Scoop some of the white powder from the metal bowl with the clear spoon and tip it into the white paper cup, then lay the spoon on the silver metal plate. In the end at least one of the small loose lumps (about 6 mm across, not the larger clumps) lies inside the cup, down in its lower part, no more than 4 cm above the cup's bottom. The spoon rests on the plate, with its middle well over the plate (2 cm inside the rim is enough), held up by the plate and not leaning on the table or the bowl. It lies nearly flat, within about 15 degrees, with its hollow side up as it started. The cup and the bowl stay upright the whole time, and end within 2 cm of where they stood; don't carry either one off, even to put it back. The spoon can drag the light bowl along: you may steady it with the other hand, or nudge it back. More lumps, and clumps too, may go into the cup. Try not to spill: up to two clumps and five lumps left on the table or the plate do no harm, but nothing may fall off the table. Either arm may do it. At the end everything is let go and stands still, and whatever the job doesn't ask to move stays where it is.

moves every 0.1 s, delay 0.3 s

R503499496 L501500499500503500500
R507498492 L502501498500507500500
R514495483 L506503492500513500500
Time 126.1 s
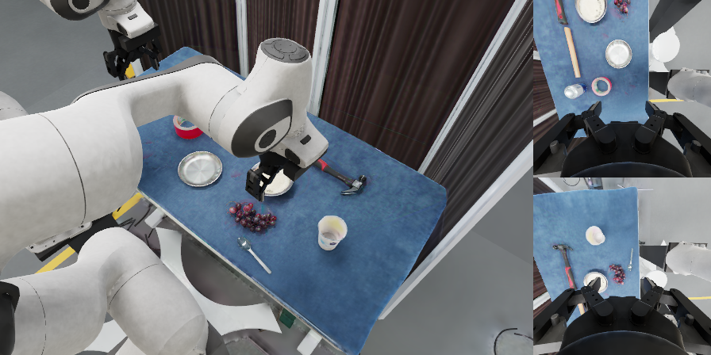C555 R505664359498600499432498427085e426576274 L418663444501600499432500427085e335576360

R519494477 L509505488500518500500
R525492469 L516508481500525500495
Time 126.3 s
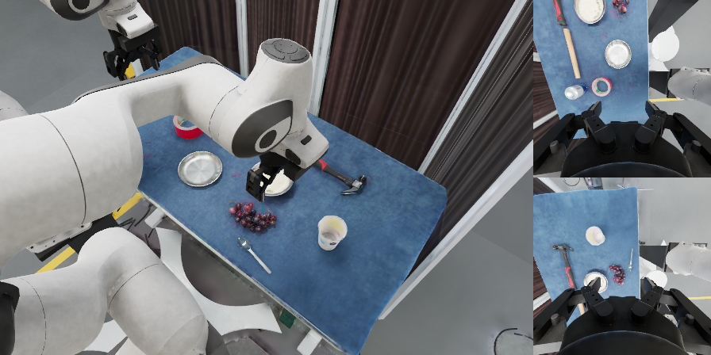C555 R506664358498600499432498427085e426576273 L418663444501600499429500429085e335576360

R528491466 L519509477500530500495
R530490462 L525513469500533500493
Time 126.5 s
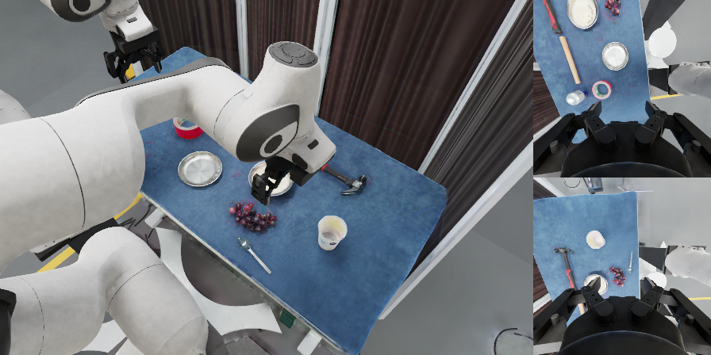C555 R509663354498600499432498427085e425576273 L420663442500600499421500438085e334576361

R531489461 L529515465500535500500
R533490460 L533517461500534500495
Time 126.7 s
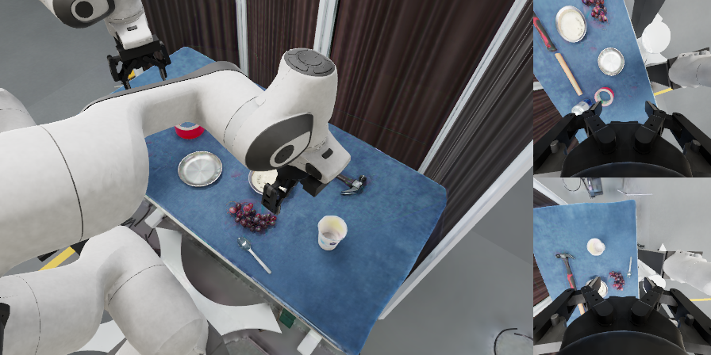C555 R515661348498600499432498427085e425577273 L423665437500600499410500456082e332576363

R534490461 L535517460500533499500
R532491464 L535518459500532499500
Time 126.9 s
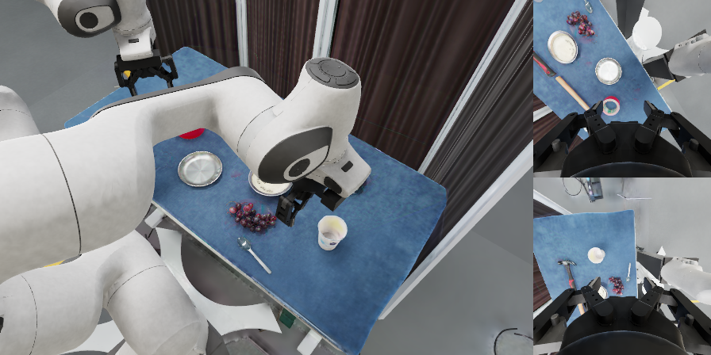C555 R521659340498600499432498427085e424577273 L429667430500600499402500481078e331576367

R530491465 L534519459500530500500
R525492470 L534519459499529500495
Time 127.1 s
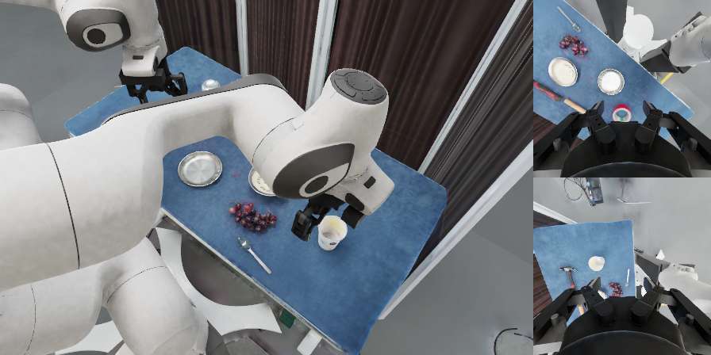C555 R528657332498600499432498427085e425576274 L436671422500600500400500507075e332574371

R522494474 L536518459499528500495
R515496483 L535519459500528500494
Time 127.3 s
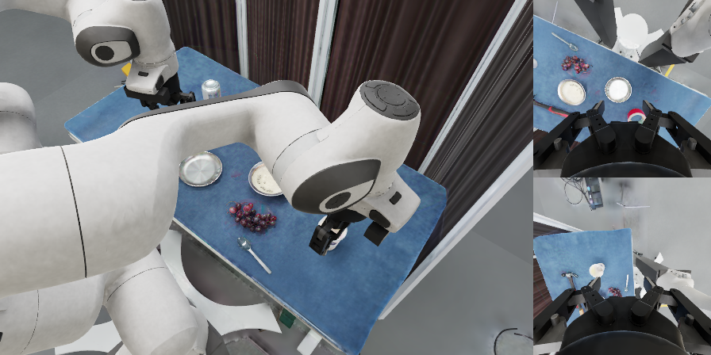C555 R534655324498600499432498427085e427575275 L443675413500600500405500531074e336573375

R510497488 L535520459500528500500
R504499495 L535521460500528500500
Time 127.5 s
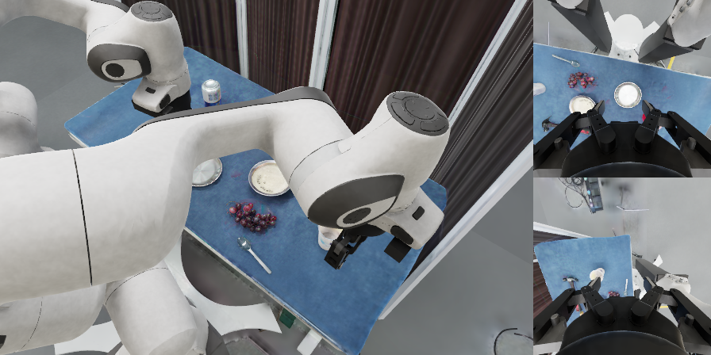C555 R540653318498600499432498427085e429574276 L450679404500600500414500551071e342571379

R502500498 L535521461500527500500
L534521460500527500495
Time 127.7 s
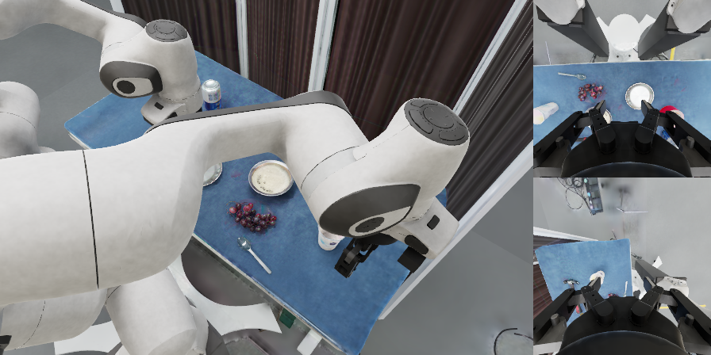C555 R542653315498600499432498427085e431574276 L457683395500600500427500569068e350569381

L534522460500528500495
L534523461500529500494
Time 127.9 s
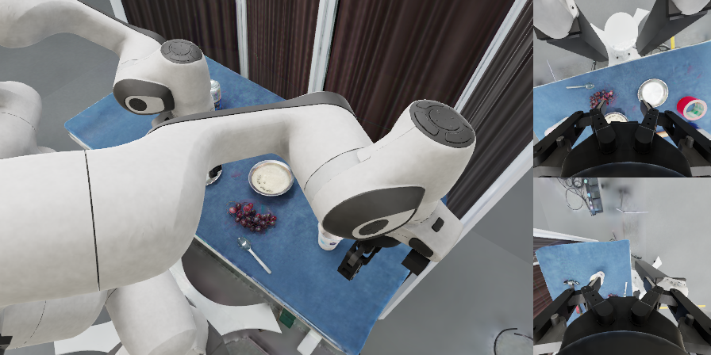C555 R543652314498600499432498427085e431574277 L464687386500600500443500582067e359569383

L535525461500529500500
L534527462500529500500
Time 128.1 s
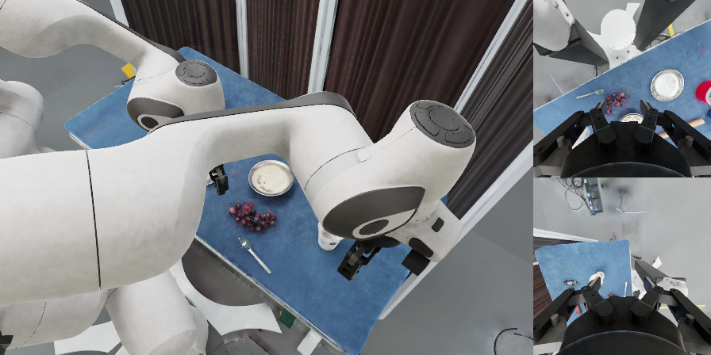C555 R543652314498600499432498427085e431574277 L471692378500600500462500593064e369569383

L533528463500530500500
L531531465500531500495
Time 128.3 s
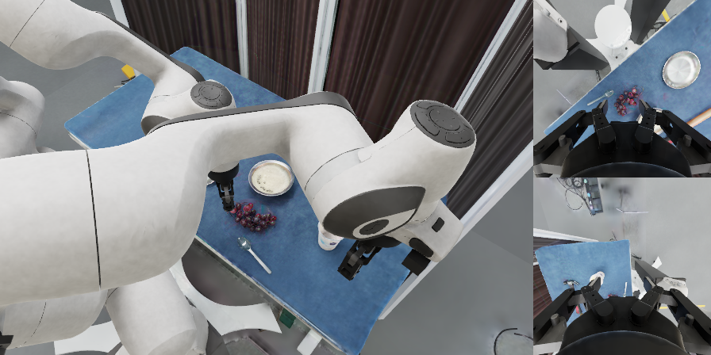C555 R543652314498600499432498427085e431574277 L478697369500600500484500599061e379571382

L530533466500532500495
L526533472500531500494
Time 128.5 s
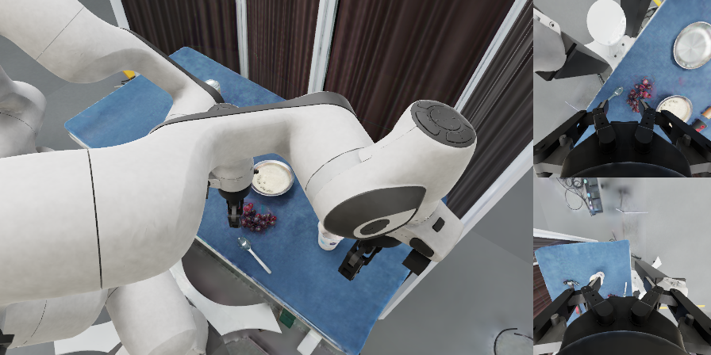C555 R543652314498600499432498427085e431573277 L485703361500600500507500600060e389574382

L523532475500529501500
L517526483500525500500
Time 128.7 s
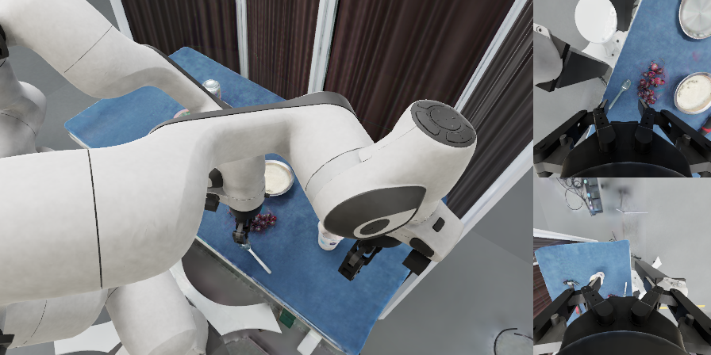C555 R543652314498600499432498427085e431573277 L491709353500600500531500595056e398578381

L513523486499520500500
L507516493500514500500
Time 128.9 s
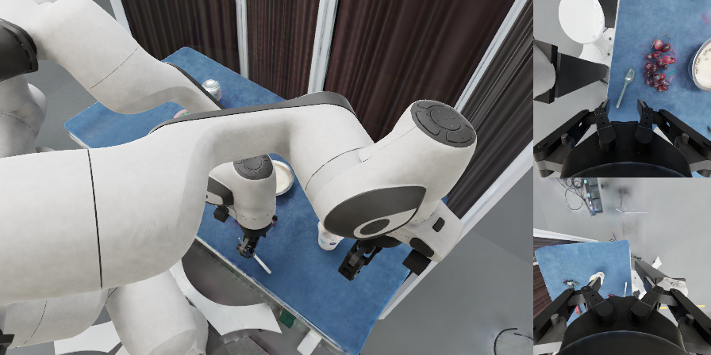C555 R543652314498600499432498427085e431573277 L496716347500600500552500585053e407584380

L505511496500509500500
L503504499500504500500e506505509
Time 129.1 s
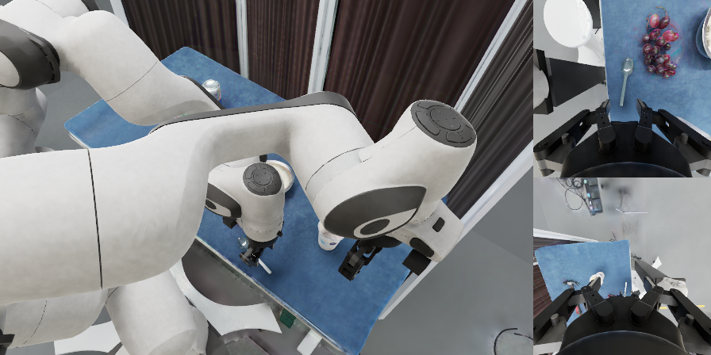C555 R543652314498600499432498427085e431573277 L499722344500600500566500575052e412588380

Le503503509
hold
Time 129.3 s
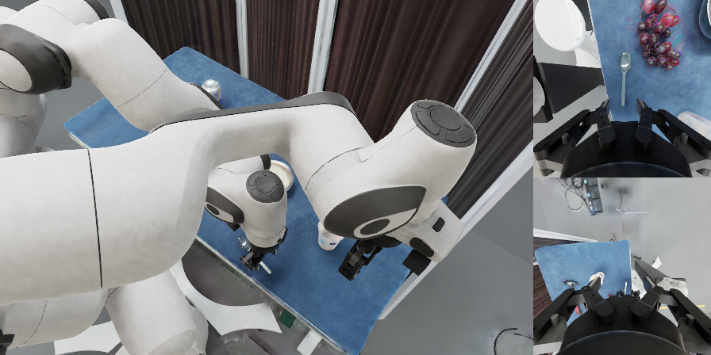C555 R543652314498600499432498427085e431573277 L500725343500600500573500569052e415590380

hold
L499501498
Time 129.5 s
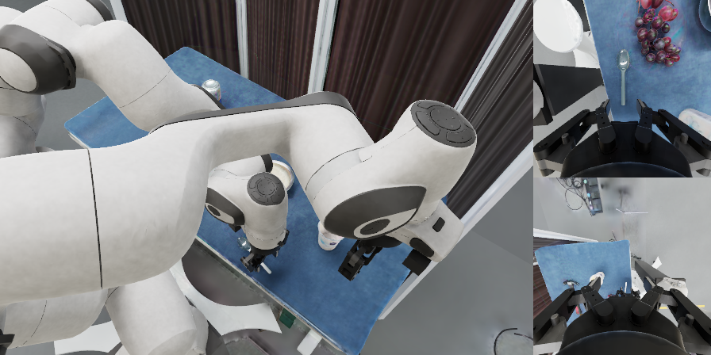C555 R543652314498600499432498427085e431573277 L500726342500600500574500567052e416591381

hold
L501501502
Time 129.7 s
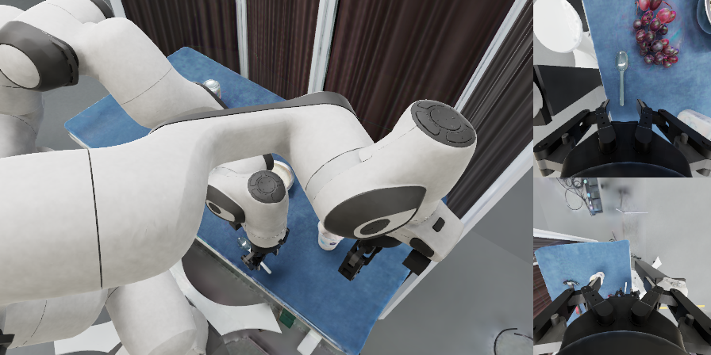C555 R543652314498600499432498427085e431573277 L500725343500600500574500567052e416591382

hold
hold
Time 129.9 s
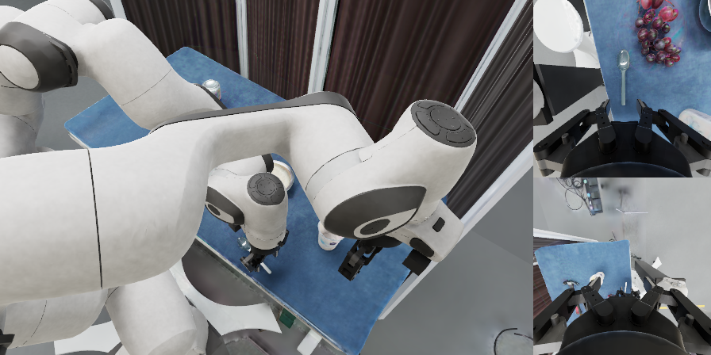C555 R543652314498600499432498427085e431573277 L500726342500600500574500567052e416591382

hold
hold
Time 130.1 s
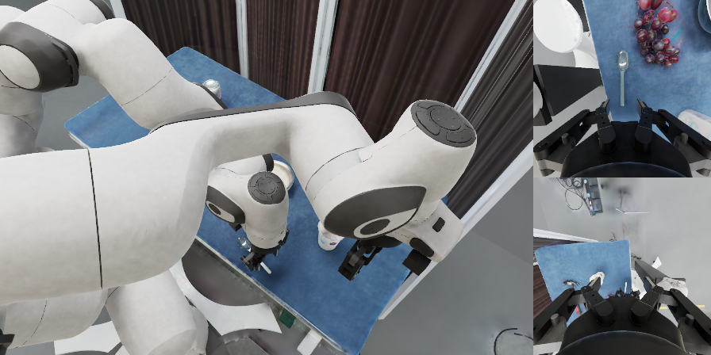C555 R543652314498600499432498427085e431573277 L500726343500600500574500567052e416591382

hold
L495506505500500500477
L491510509500500500477
L490512511500500499480
L492509508500501499490
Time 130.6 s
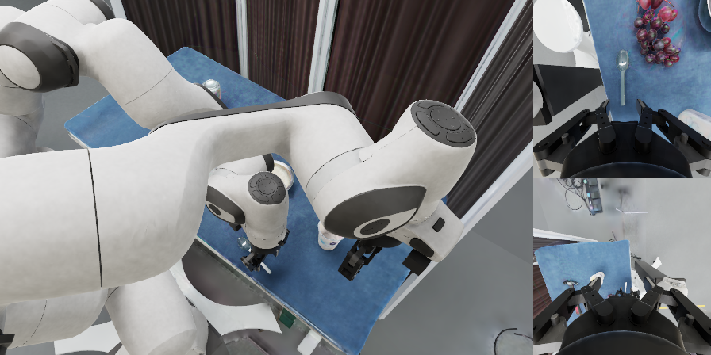C555 R543652314498600499432498427085e431573277 L500726343499600500574501567051e416592382

L494506505e502502512
L497505503500500500494e504504513
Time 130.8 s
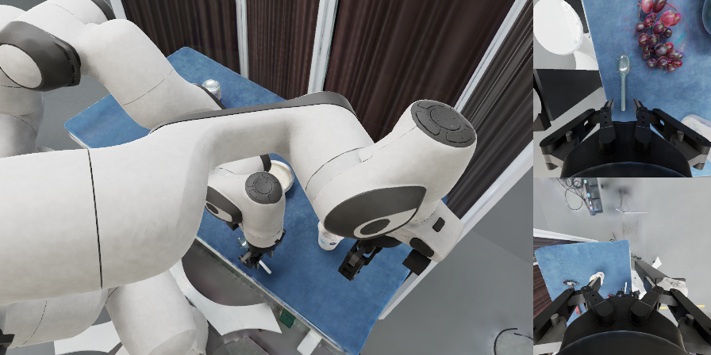C555 R543652314498600499432498427085e431573277 L498728345499600500574501567035e416592383

L500507503500499500494
L500508501500500500494
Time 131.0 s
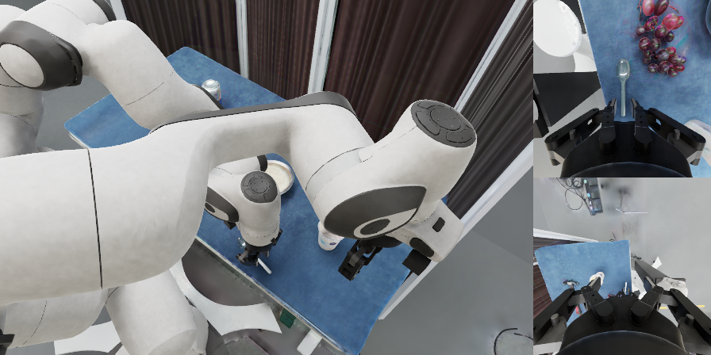C555 R543652314498600499432498427085e431573277 L496730346499600500575500566029e417592384

L500507497
L501506500
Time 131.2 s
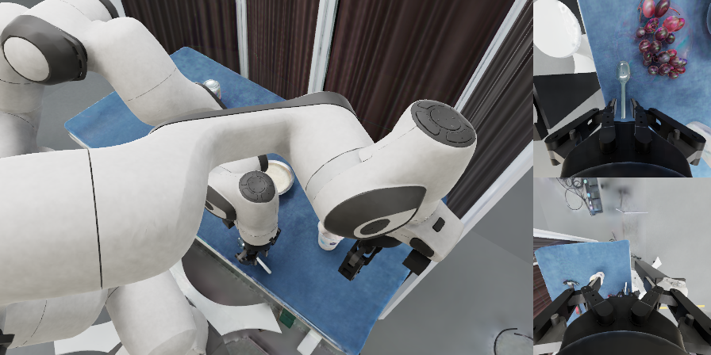C555 R543652314498600499432498427085e431573277 L496731347499600500575500567027e417592387

L501506501e505505508
L501503500e504504507
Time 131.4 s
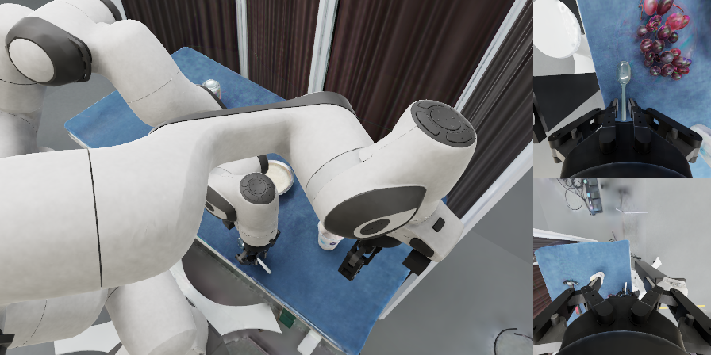C555 R543652314498600499432498427085e431573277 L496733347499600500575501566023e418593387

hold
hold
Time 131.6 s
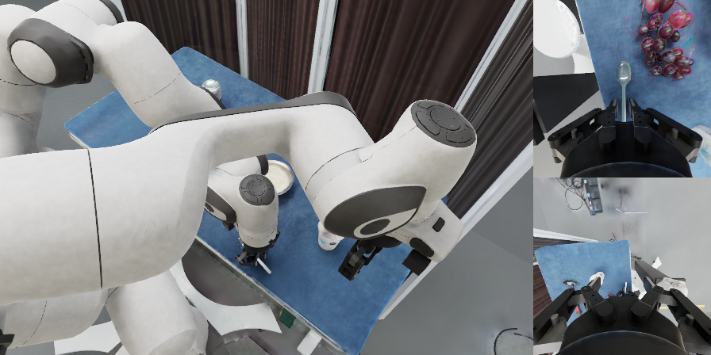C555 R543652314498600499432498427085e431573277 L495734347499600500575500566023e419594387

hold
hold
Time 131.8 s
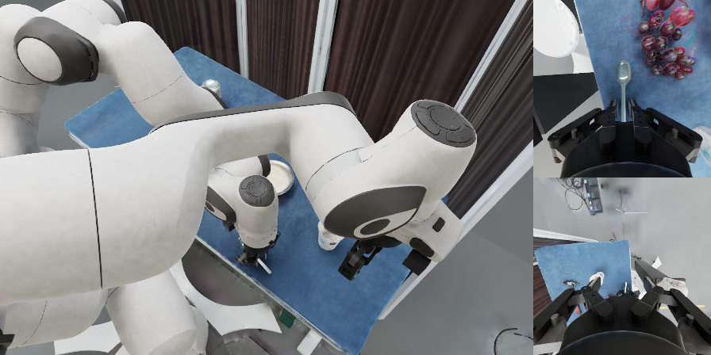C555 R543652314498600499432498427085e431573277 L496735347500600500575500566023e419595389

hold
hold
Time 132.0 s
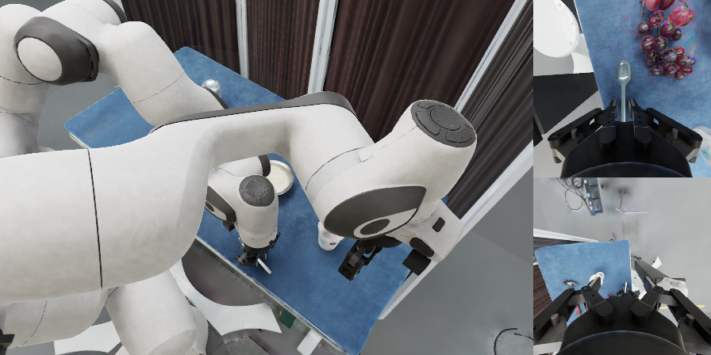C555 R543652314498600499432498427085e431573277 L496735347500600500575500566023e419595389

hold
L500501500500500500478
L500501501500500500478
L500501500500500500481
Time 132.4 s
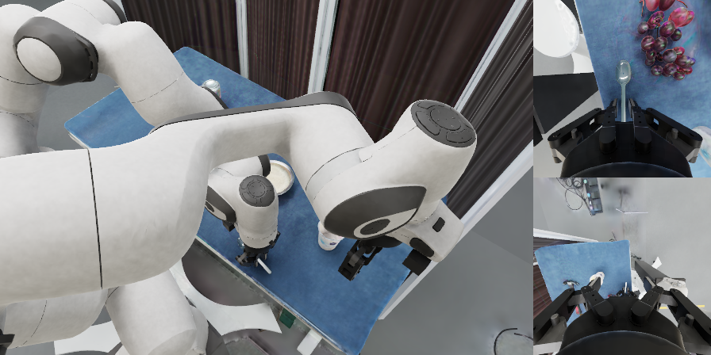C555 R543652314498600499432498427085e431573277 L496734347500600500575500566023e419595389

L500501500500500500491
L500501500500500500493
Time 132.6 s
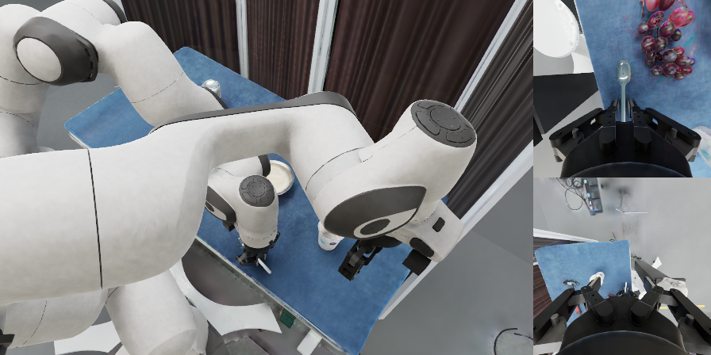C555 R543652314498600499432498427085e431573277 L496735347500600500575500567015e419595389

L500501500500500500493
L501496501499499500493
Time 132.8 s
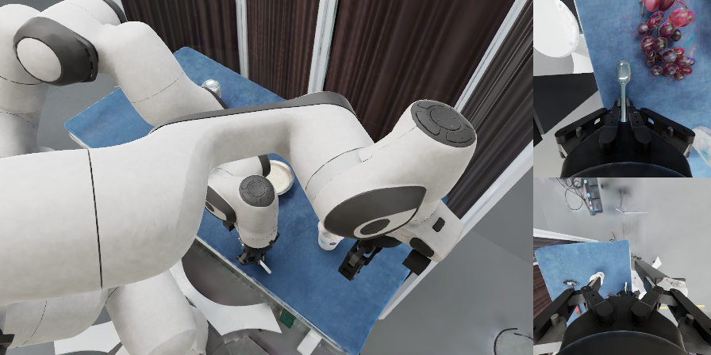C555 R543652314498600499432498427085e431573277 L496735347500600500575500567008e419595389

L501491503499498500493
L503481509499494499493
L502474514499490498493
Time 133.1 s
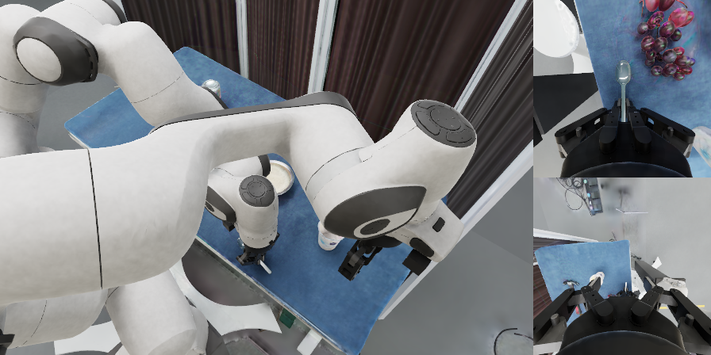C555 R543652314498600499432498427085e431573277 L496735347500600500575500567008e419595389

L504469524497484497493
L506468531496480496493e476481514
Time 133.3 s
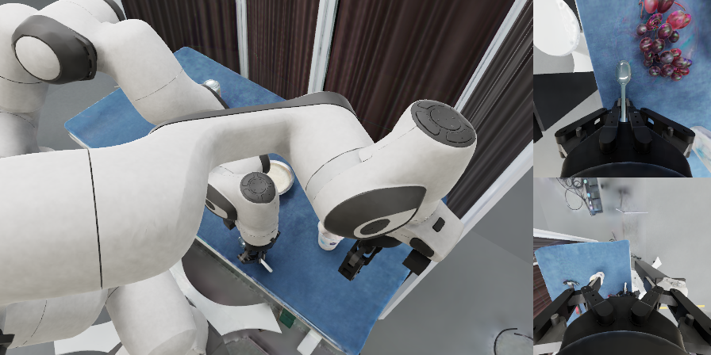C555 R543652314498600499432498427085e431573277 L497732348500600499573501569008e418593389

L510471540496475494493
L510476543497471494493
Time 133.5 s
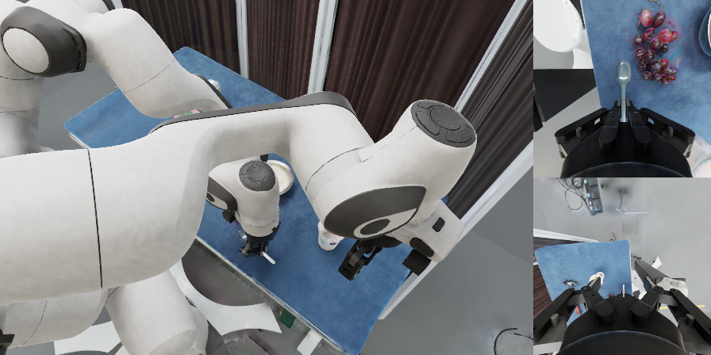C555 R543652314498600499432498427085e431573277 L498727351502600498566500575008e414590390

L511482544497469493493
L512486547498467492493
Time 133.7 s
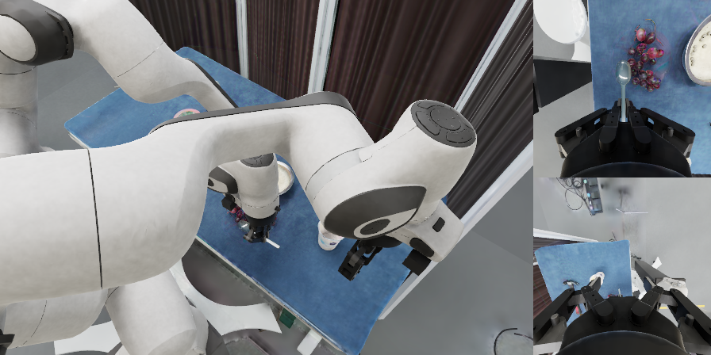C555 R543652314498600499432498427085e431573277 L500720359506600496552500586008e410586393

L513490550500467491493
L512493549501467491493
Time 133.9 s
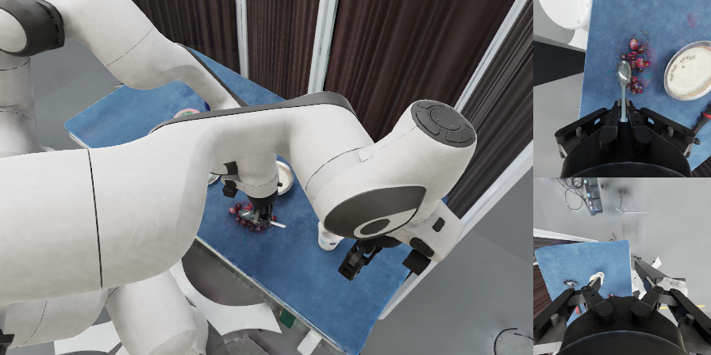C555 R543652314498600499432498427085e431573277 L502715369512599496531500595008e406583394

L513496548502467491493
L514498549503467492493
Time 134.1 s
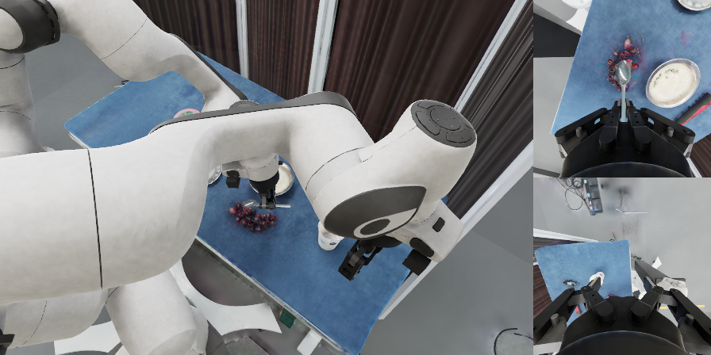C555 R543652314498600499432498427085e431573277 L505713380519598498505501600008e403582395

L514502549504468493493
L515506546505469493493
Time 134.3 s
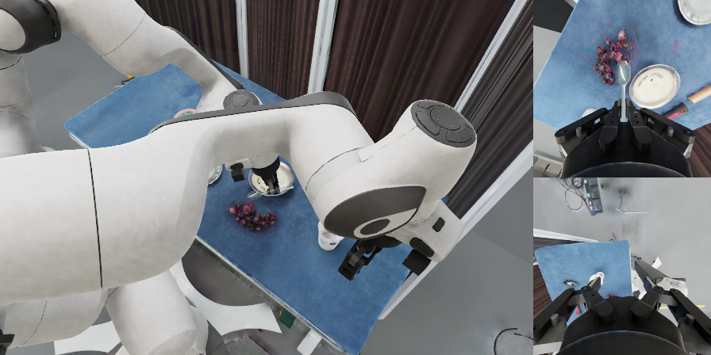C555 R543652314498600499432498427085e431573277 L508711390525597504480501598008e403581394

L512509537505475494493
L510509530505480496493
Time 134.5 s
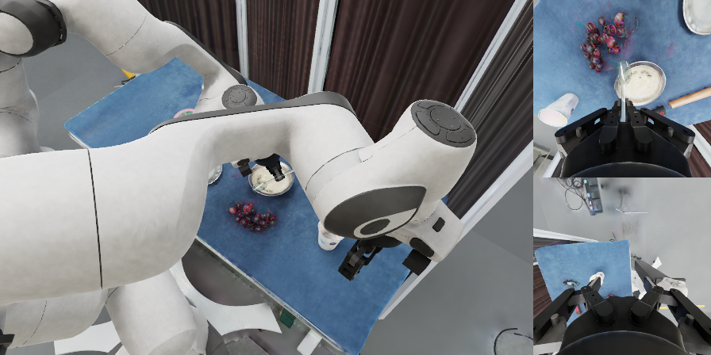C555 R543652314498600499432498427085e431573277 L510711401528595513456501590008e404582394

L507506519503487498493
L505505513502492499493
